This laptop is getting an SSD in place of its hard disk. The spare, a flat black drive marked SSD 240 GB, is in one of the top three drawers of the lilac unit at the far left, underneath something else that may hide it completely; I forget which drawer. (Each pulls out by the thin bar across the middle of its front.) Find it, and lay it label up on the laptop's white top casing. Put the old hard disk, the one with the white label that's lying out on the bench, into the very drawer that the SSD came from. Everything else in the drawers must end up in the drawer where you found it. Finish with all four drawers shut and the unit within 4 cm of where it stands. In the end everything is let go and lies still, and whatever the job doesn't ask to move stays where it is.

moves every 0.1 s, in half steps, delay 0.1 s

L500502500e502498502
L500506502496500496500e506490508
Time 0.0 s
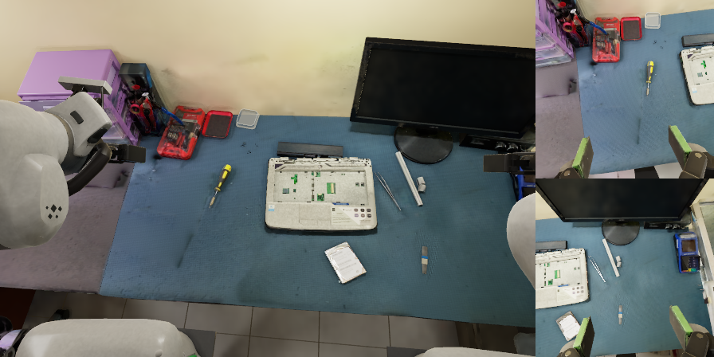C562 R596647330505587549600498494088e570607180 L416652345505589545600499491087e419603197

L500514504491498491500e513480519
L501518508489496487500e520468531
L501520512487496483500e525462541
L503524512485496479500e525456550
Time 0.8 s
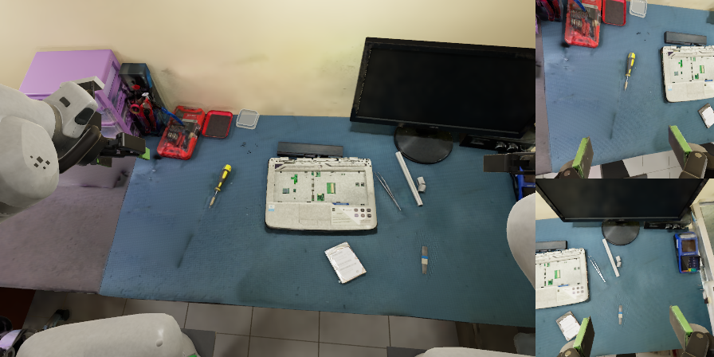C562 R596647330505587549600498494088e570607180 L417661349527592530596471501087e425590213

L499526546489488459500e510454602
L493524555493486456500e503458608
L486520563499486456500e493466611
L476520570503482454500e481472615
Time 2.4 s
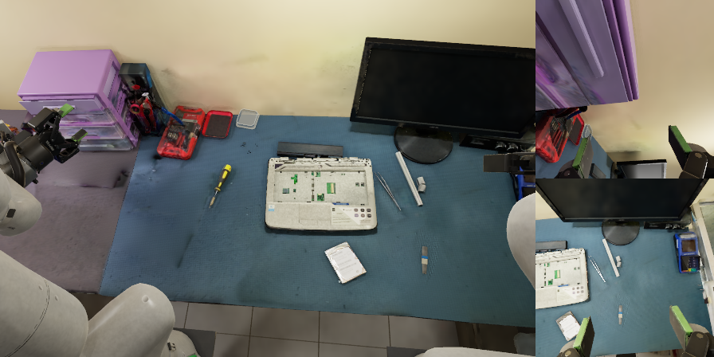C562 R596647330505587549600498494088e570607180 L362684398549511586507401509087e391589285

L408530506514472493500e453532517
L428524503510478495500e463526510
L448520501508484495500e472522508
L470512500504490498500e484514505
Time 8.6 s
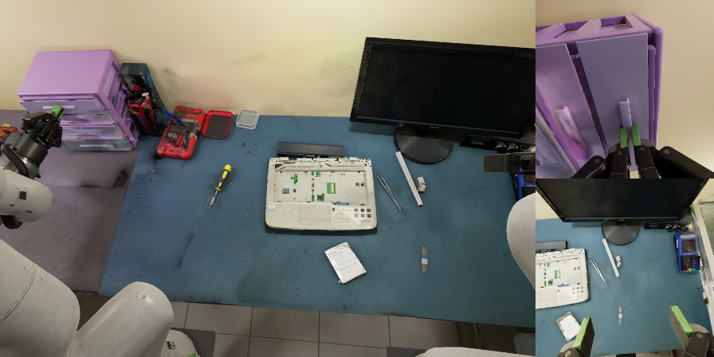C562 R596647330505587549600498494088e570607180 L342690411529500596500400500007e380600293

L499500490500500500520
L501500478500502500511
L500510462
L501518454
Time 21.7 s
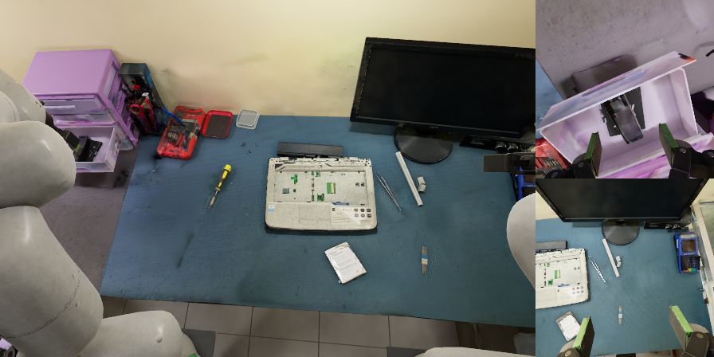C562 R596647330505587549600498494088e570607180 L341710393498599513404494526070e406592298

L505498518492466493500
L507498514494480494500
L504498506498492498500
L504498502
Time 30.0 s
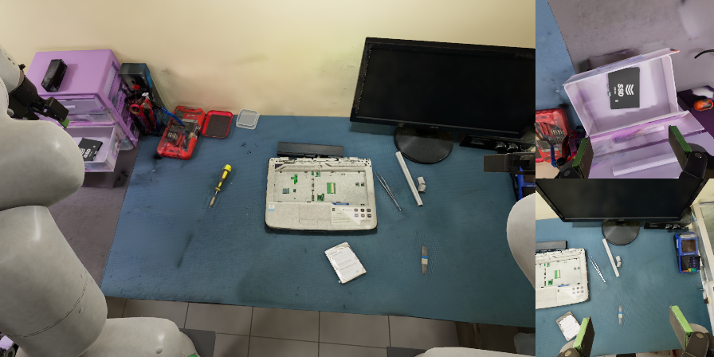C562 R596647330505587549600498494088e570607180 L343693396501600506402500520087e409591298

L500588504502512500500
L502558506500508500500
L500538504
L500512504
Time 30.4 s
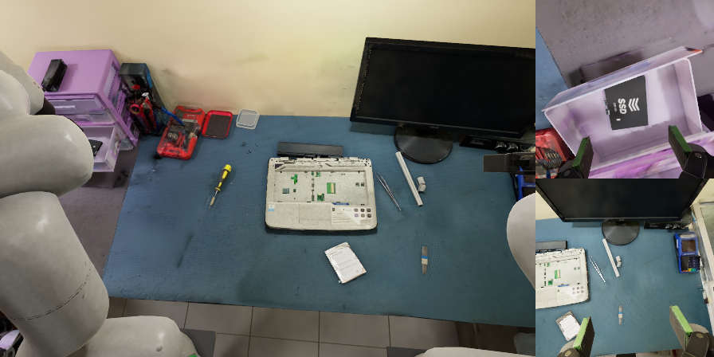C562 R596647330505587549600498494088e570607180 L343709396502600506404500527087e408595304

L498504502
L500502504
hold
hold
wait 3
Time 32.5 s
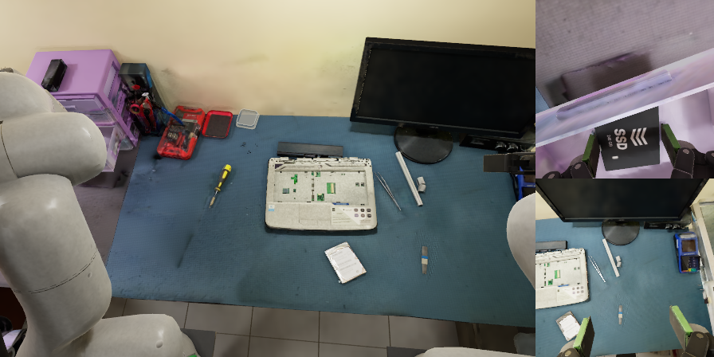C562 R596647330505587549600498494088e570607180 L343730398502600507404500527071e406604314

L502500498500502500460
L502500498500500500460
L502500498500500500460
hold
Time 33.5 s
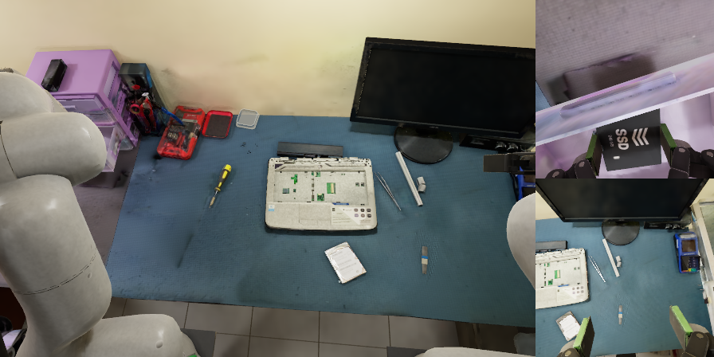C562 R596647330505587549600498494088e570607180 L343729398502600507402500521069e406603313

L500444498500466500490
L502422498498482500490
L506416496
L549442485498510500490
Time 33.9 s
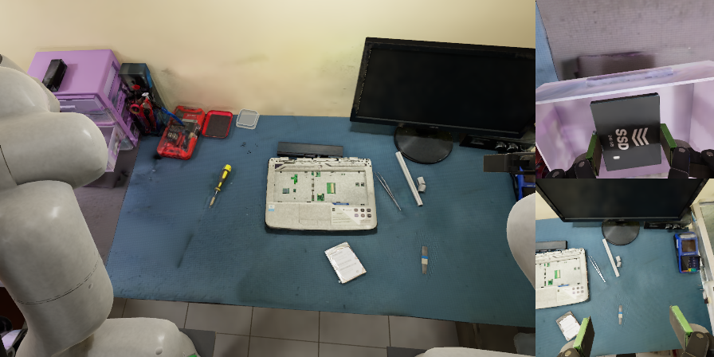C562 R596647330505587549600498494088e570607180 L344717398500600507400500504069e410598309

L588474472500518500490
L616500465500522500490
L610498465502522502490
L608492465500522502490
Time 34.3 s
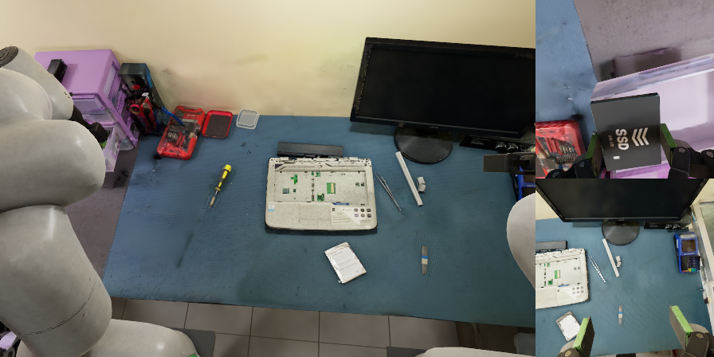C562 R596647330505587549600498494088e570607180 L362711393502600506402501518069e415590298

L612496465502522502490
L616502469500526500490
L616506473500528500490
L623512478500532500490
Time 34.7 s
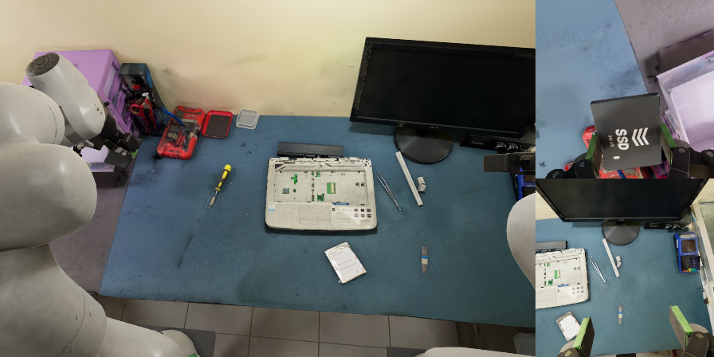C562 R596647330505587549600498494088e570607180 L387711386503600506407501537069e419584287

L627516480502534502490
L629522480502536500490
L627520482500538500490
L629522484500538500490
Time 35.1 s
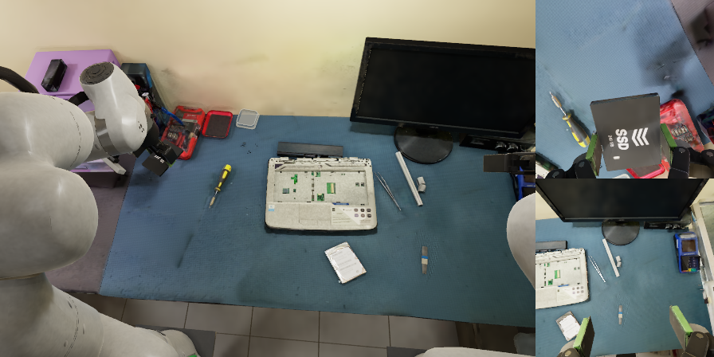C562 R596647330505587549600498494088e570607180 L415715381504600505420500560069e422582282

L631520486500538500490
L631524486502538500490
L629524486500536500490
L631526488500536500490
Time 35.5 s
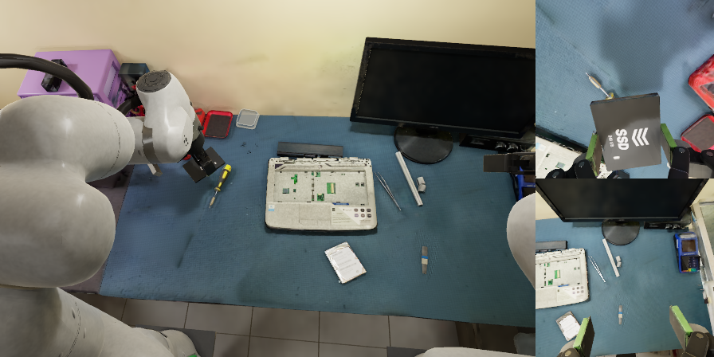C562 R596647330505587549600498494088e570607180 L443720377505600504442500581069e428583282

L631524488500538498490
L632522490500538498490
L631524488500536500490
L634524489500536500490
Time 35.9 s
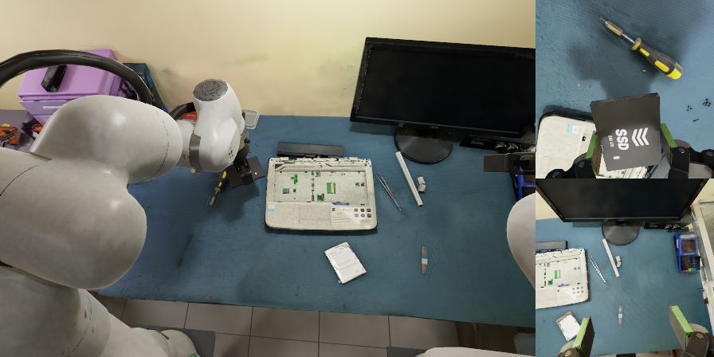C562 R596647330505587549600498494088e570607180 L475725372506600502471500596068e437586287

L634524489500538500490
L630524490500538500490
L632524490500536500490
L594542494498524500490
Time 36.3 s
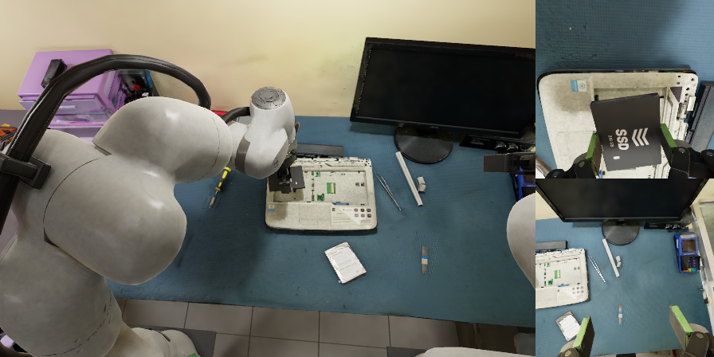C562 R596647330505587549600498494088e570607180 L499729369507600501496500600068e446590291

L554558501498514500490
L512554507
L508536505
L502518504
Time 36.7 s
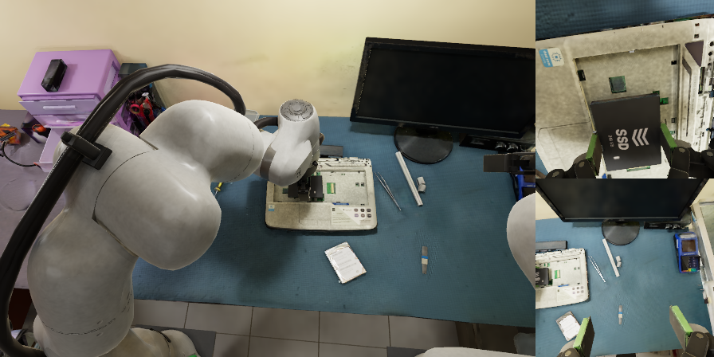C562 R596647330505587549600498494088e570607180 L509739368507600499506500600069e453597297

L500512506
L502508506
L502502504
hold
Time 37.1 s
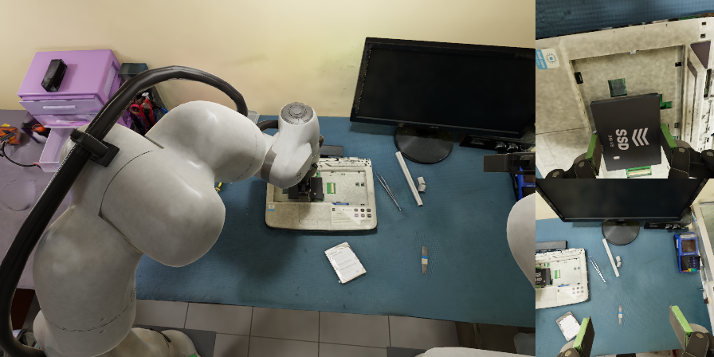C562 R596647330505587549600498494088e570607180 L510742368507600499506500600069e454598298

hold
hold
hold
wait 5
L500500500500500500519
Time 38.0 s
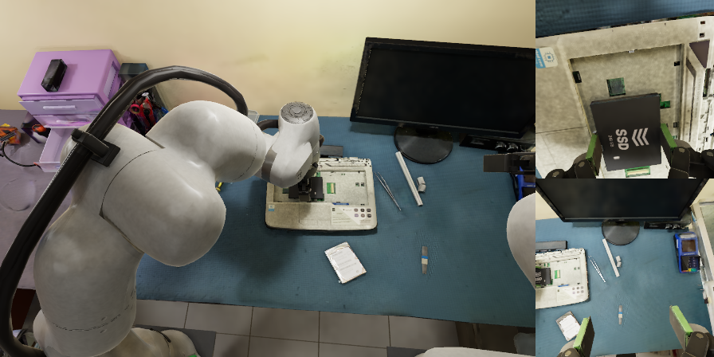C562 R596647330505587549600498494088e570607180 L510742368507600499505500600069e454598299

L500500500500500500519
L500478500500500500519
L500458500500500500512
L505436482500510500500
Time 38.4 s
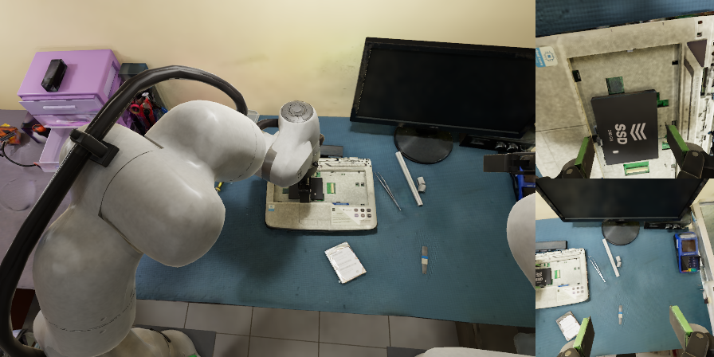C562 R596647330505587549600498494088e570607180 L510738369507600499505500600087e453596296

L512434463500520502500
L529462420500540502500
L541486391500556500500
L548504375500562498500
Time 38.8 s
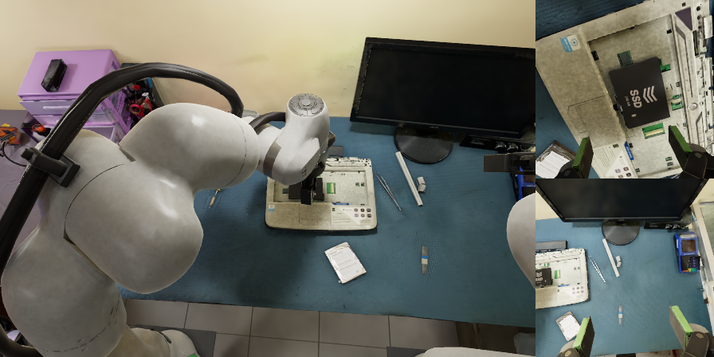C562 R596647330505587549600498494088e570607180 L516729354506600497534501594087e450591289

L545502381502564498500
L545498383502564500500
L547498381502564500500
L543500393500558500500
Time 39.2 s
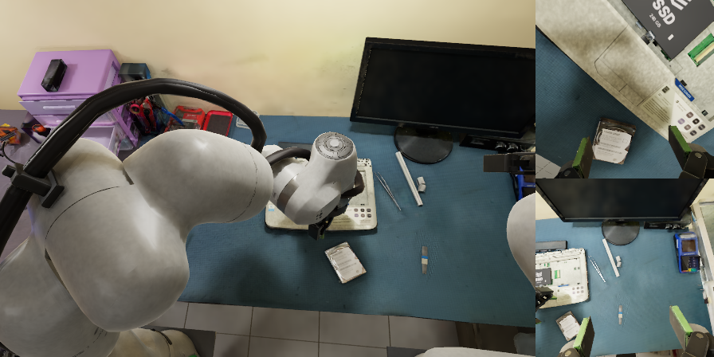C562 R596647330505587549600498494088e570607180 L525729332505600495570500571087e450588282

L536500408500550500500
L522500440502534500500
L514498461502520500500
L501498486502508500500
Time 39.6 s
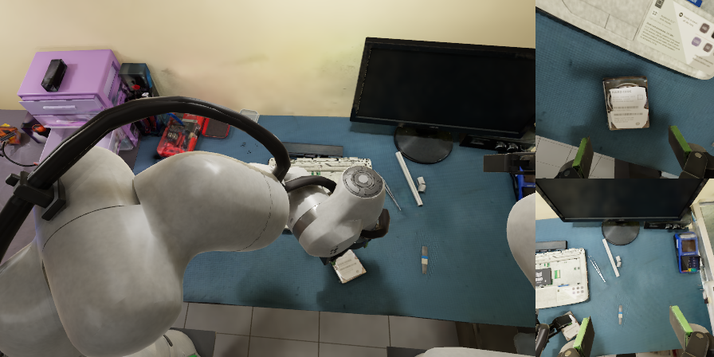C562 R596647330505587549600498494088e570607180 L533730315503600493589500546087e452587278

L498500496
L496500500
hold
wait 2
L498516500
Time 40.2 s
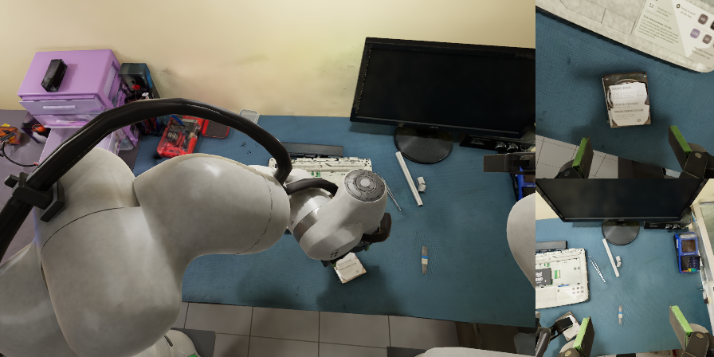C562 R596647330505587549600498494088e570607180 L533730314503600494590500544087e452588278

L500532502
L502562506500502500500
L507578510
L506570508
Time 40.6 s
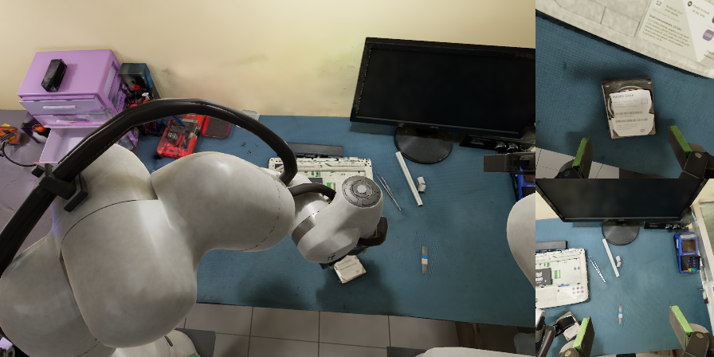C562 R596647330505587549600498494088e570607180 L532738314503600494590500543087e456590281

L506552504
L504526502
L504518502
L502510502500502500460
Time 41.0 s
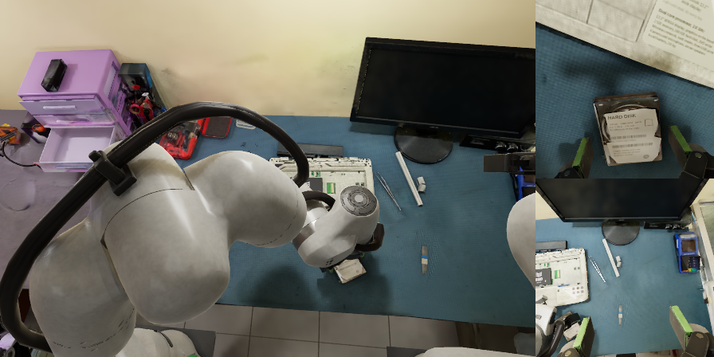C562 R596647330505587549600498494088e570607180 L533747315503600494590500543087e461595286

L502504502500502500460
L502502500500500500460
L502502500500500500460
L500502500500500500460
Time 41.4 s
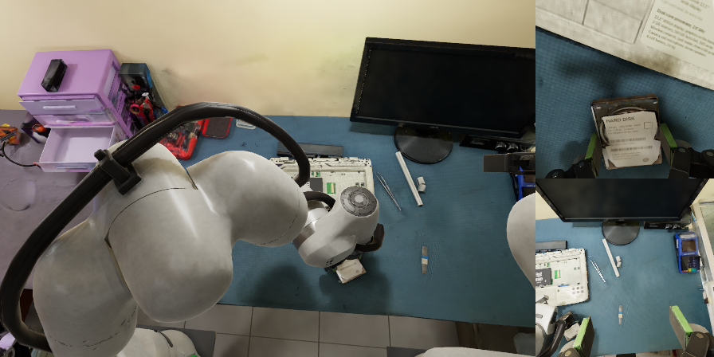C562 R596647330505587549600498494088e570607180 L533748315503600494591500542069e462596287

L500502500500500500460
L500482500500500500460
L500464500
L492432503500496500490
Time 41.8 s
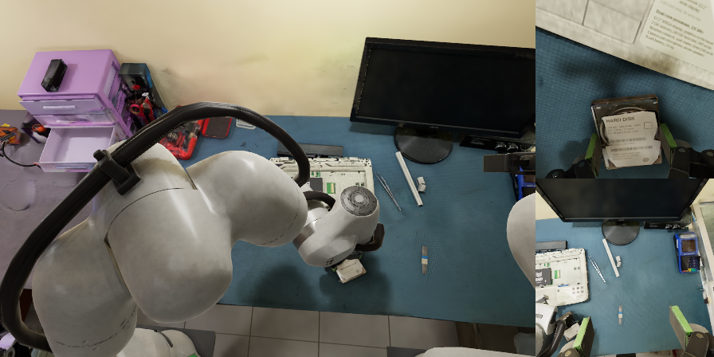C562 R596647330505587549600498494088e570607180 L533745315503600494591500543069e459594285

L480416505498492500490
L441430524498476500490
L410452538498462500490
L381472550500452500490
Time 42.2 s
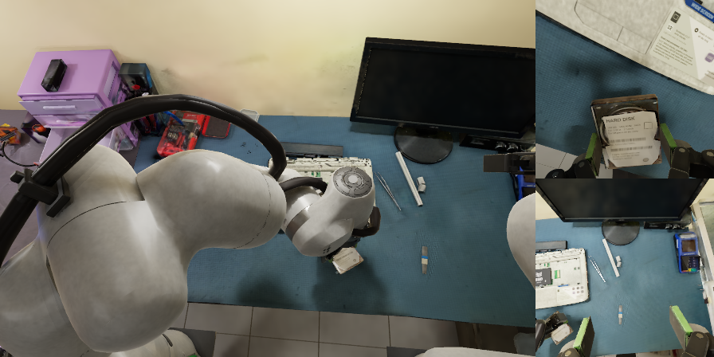C562 R596647330505587549600498494088e570607180 L526732319503600494584501554069e451587279

L377474552502448500490
L375474554502448500490
L375476556500446500490
L377476556500446498490
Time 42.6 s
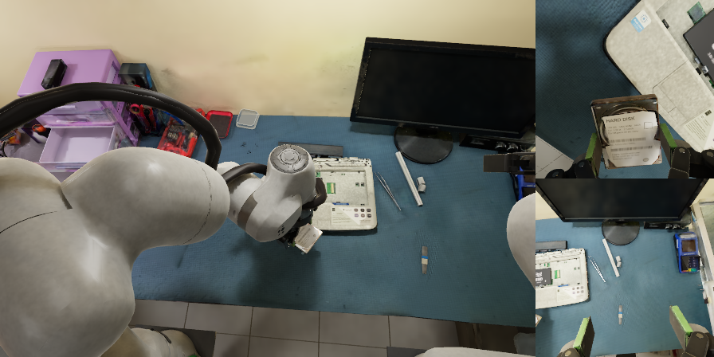C562 R596647330505587549600498494088e570607180 L500727331505600496557500582069e438582273

L375476556500446500490
L375476554500446500490
L375476556500448500490
L375474556500448500490
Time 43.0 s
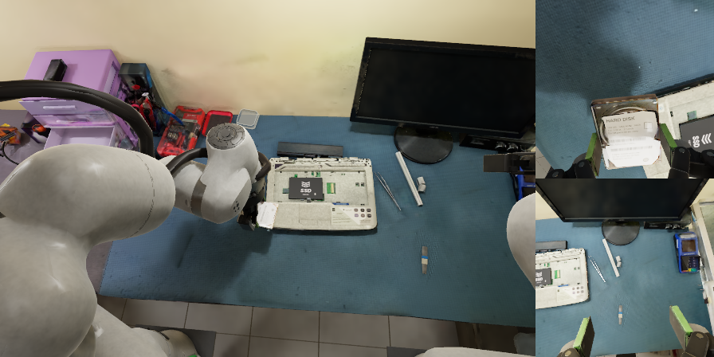C562 R596647330505587549600498494088e570607180 L474723343507600498518500598069e428579268

L375474556500446502490
L375476556500446502490
L377476558500448500490
L375476558500448500490
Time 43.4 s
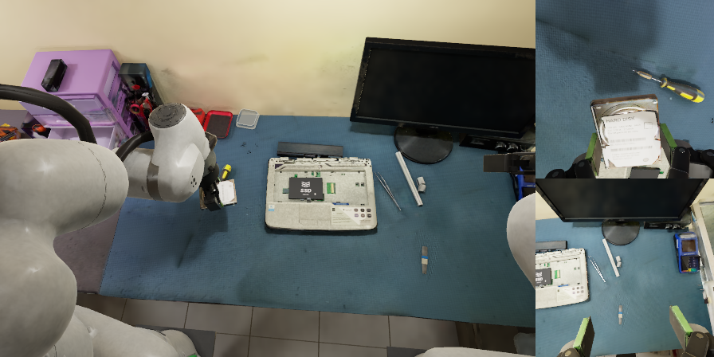C562 R596647330505587549600498494088e570607180 L447718356507600502477500597069e423579266

L377476558500446500490
L377478558498446502490
L378478560498446502490
L376476560498446500490
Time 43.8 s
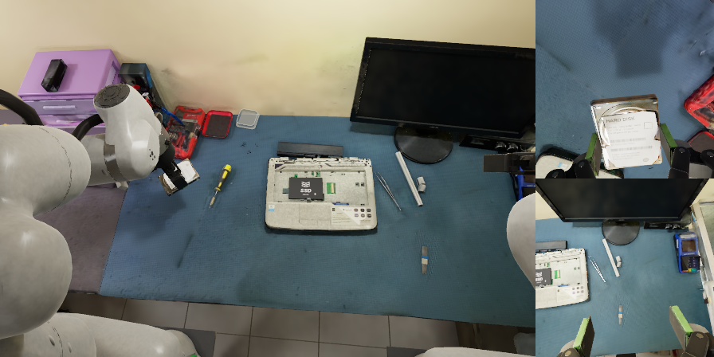C562 R596647330505587549600498494088e570607180 L418713369505600505436500577069e419579270

L376478560500448500490
L379482558498450500490
L383484558498450500490
L385490551498454500490
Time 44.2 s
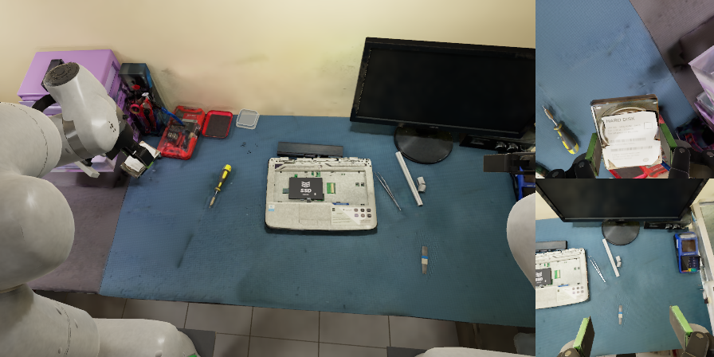C562 R596647330505587549600498494088e570607180 L391709381503600506411500546069e416582279

L383496546500458500490
L386502541500462498490
L386504541500464498490
L392506541500466500490
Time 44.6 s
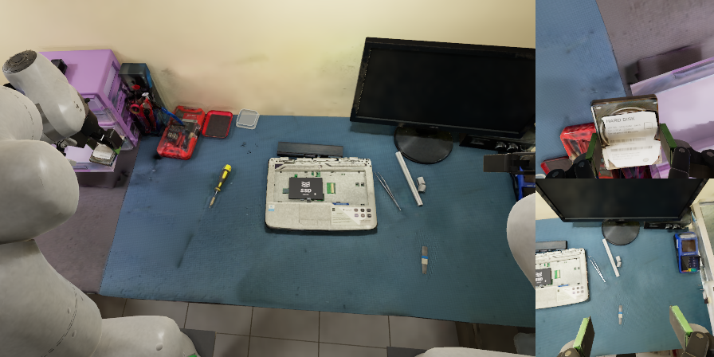C562 R596647330505587549600498494088e570607180 L369709388501600507402500521069e412586289

L398508541500470500490
L428516535500484498490
L450522529
L477532519
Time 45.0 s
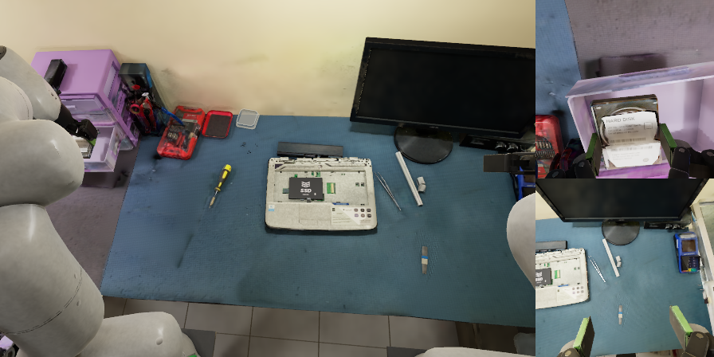C562 R596647330505587549600498494088e570607180 L351712395500600507400500504069e407592300

L489536513
L499544508
L501548508
L501546508
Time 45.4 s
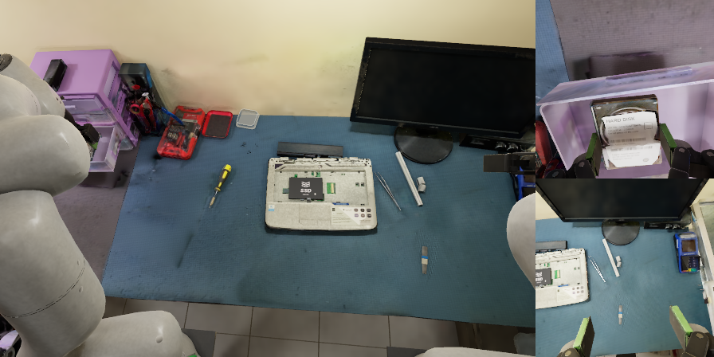C562 R596647330505587549600498494088e570607180 L349722397500600506400500504069e405598307

L499540508
L498524506
L500514504
hold
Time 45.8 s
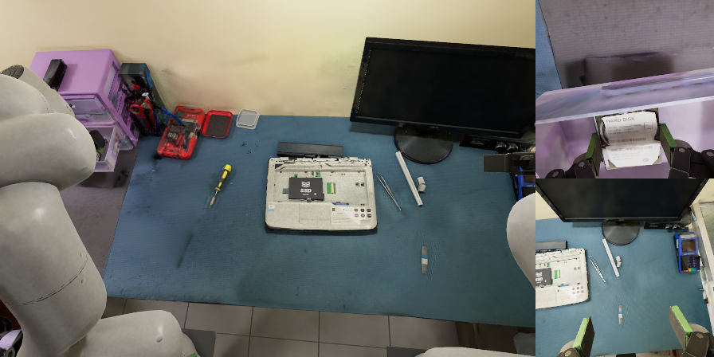C562 R596647330505587549600498494088e570607180 L348728398500600506400500504069e405601310

hold
hold
hold
hold
hold
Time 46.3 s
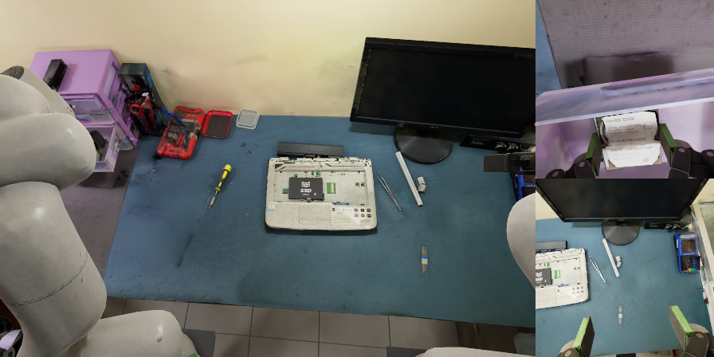C562 R596647330505587549600498494087e570607180 L348728398500600507400500504069e404601310

hold
L500498500500498500519
L500498500500498500519
L500474498500500500519
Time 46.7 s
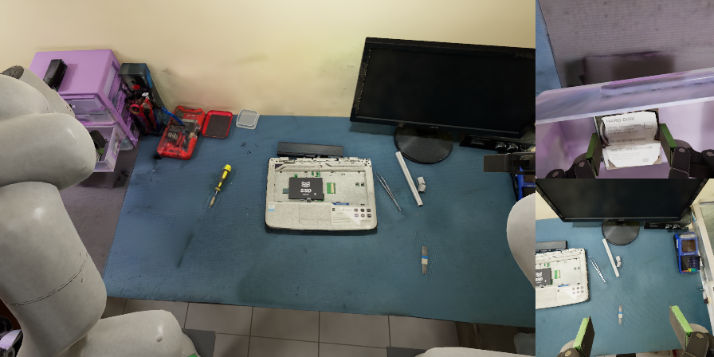C562 R596647330505587549600498494087e570607180 L348728399501600507400500504075e405600309

L500452498498500500512
L500414494
L502394496
L502384494
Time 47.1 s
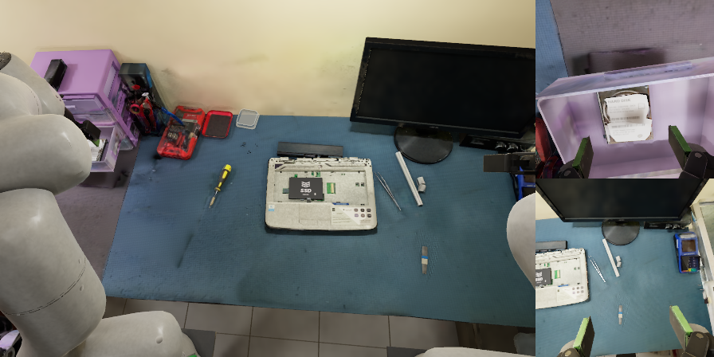C562 R596647330505587549600498494087e570607180 L348716399501600507400500504087e406596305

L502386494
L500390494
L500390496
L500390496
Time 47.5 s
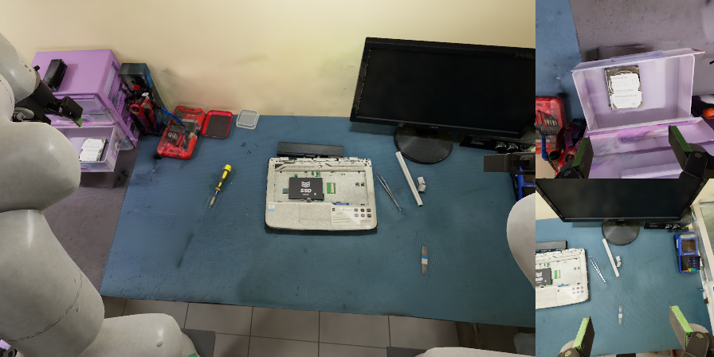C562 R596647330505587549600498494087e570607180 L348691398501600507400500504087e408590296

L500392498
L494418524498498500490
L487444551498498500490
L480484589498500500475
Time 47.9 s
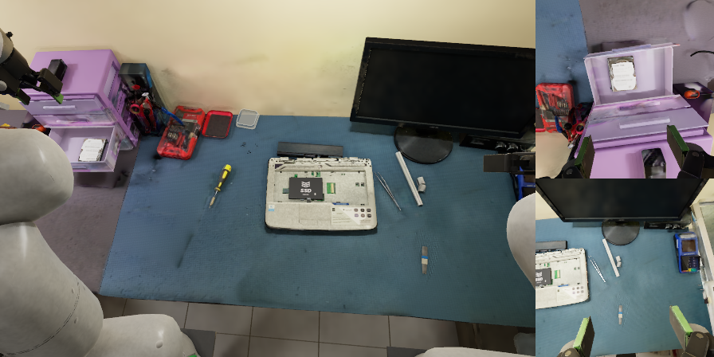C562 R596647330505587549600498494087e570607180 L348671401501600507400500504081e408589294

L475500610500500500483
L475504606500500500481
L478498590498500500491
L488494559
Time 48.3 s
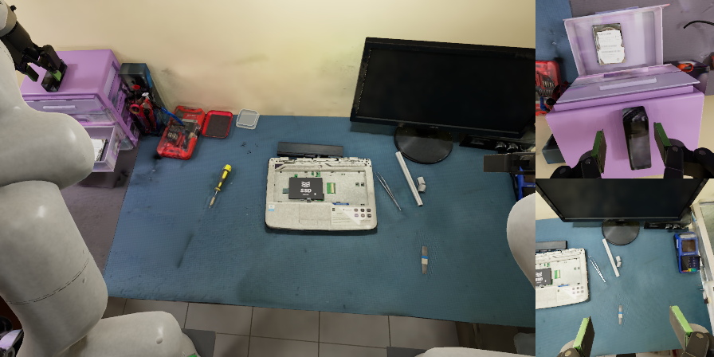C562 R596647330505587549600498494087e570607180 L343671421500600507400500504057e403602311

L492496539
L495498514
L498498504
hold
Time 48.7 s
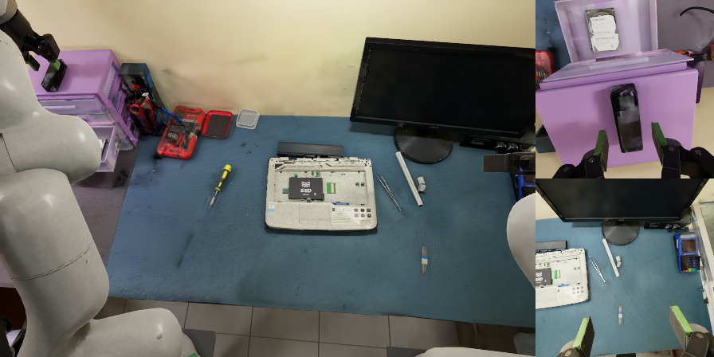C562 R596647330505587549600498494087e570607180 L342670428500600507400500504054e399612318

hold
hold
hold
L500512502
L498524502
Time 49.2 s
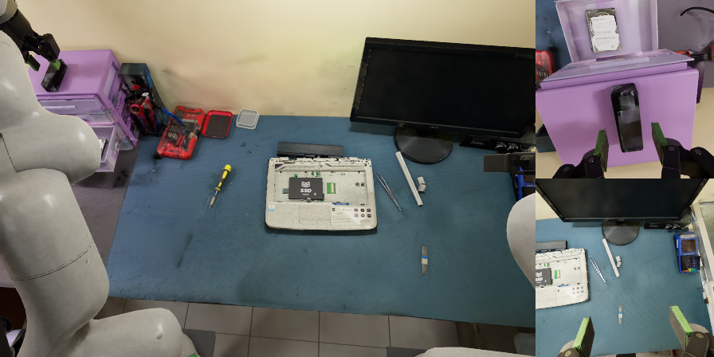C562 R596647330505587549600498494087e570607180 L342670428500600506400500504054e399612318

L498532504
L498530502
L500518500
L500510500
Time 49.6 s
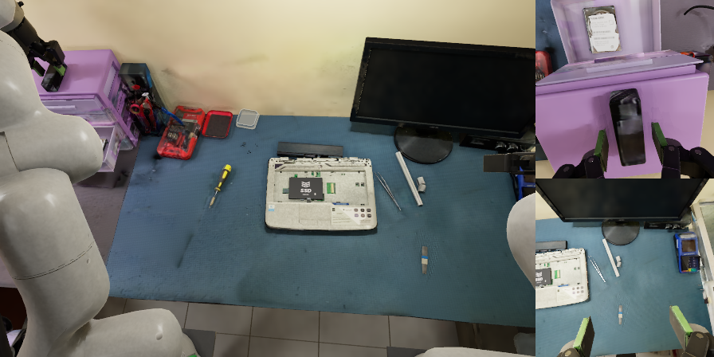C562 R596647330505587549600498494087e570607180 L342676428500600506400500504054e400612319

L500502500500500500460
L500502500500500500460
L500502500500500500460
L500502500500500500460
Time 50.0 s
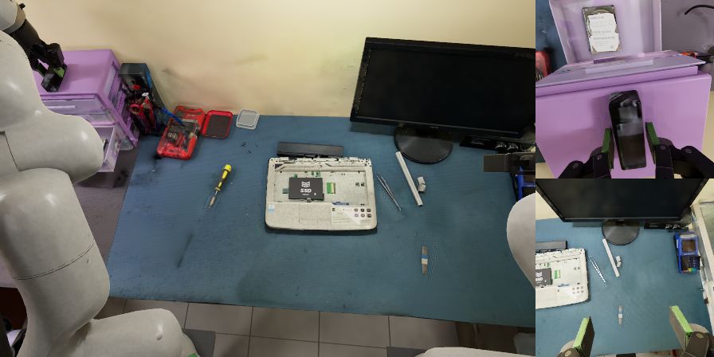C562 R596647330505587549600498494087e570607180 L342677428500600506400500504037e400612319

L498500500500500500467
L498500500500500500467
L498484500500500500467
L498466498
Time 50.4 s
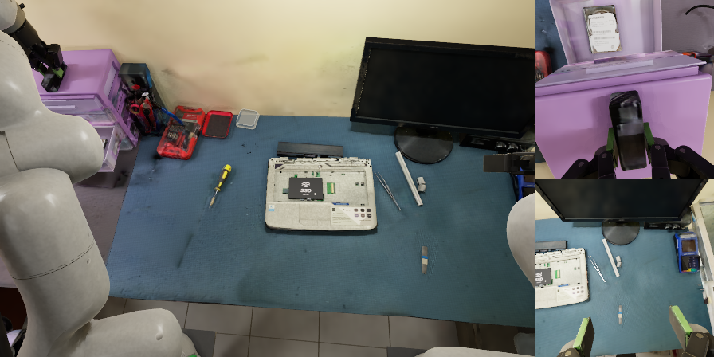C562 R596647330505587549600498494087e570607180 L342676428500600506400500504033e400611318

L494460466
L486468433
L480486399
L481494393
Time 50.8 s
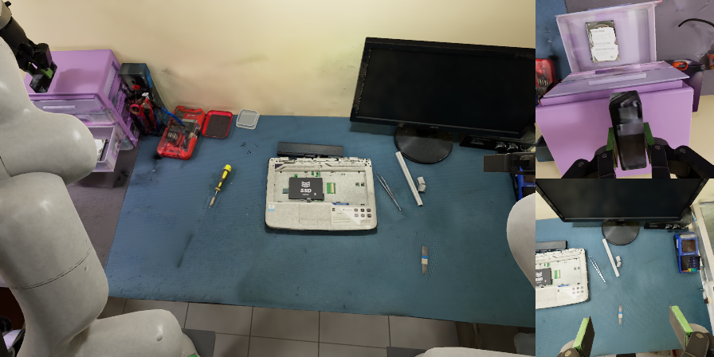C562 R596647330505587549600498494087e570607180 L339670419501600506400500504033e401605313

L483500391
L481498393
L485526425
L493558456
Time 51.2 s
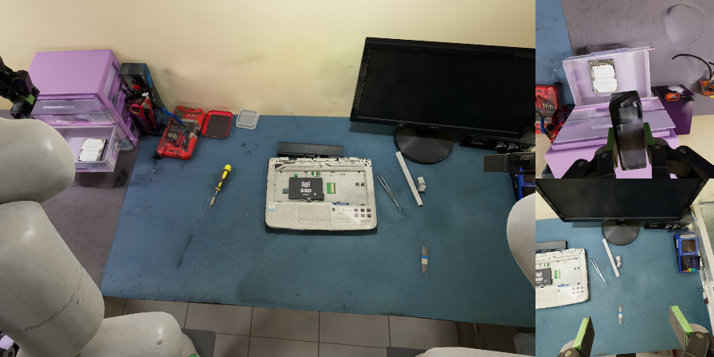C562 R596647330505587549600498494087e570607180 L334670398501600506400501503033e405592299

L500596494
L502604506
L501604510
L501604510
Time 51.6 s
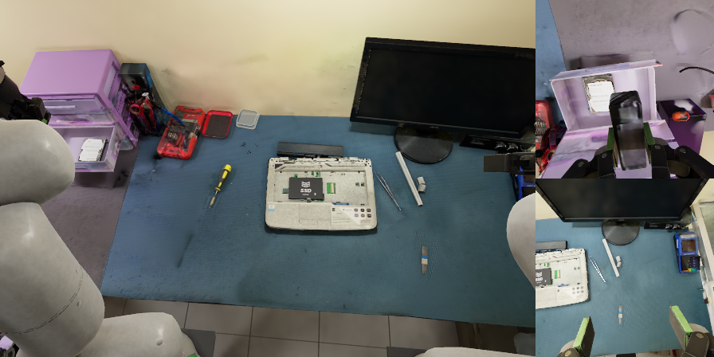C562 R596647330505587549600498494087e570607180 L334689394500600506400500504033e405592299

L501594512
L501582516
L501564516
L501554514
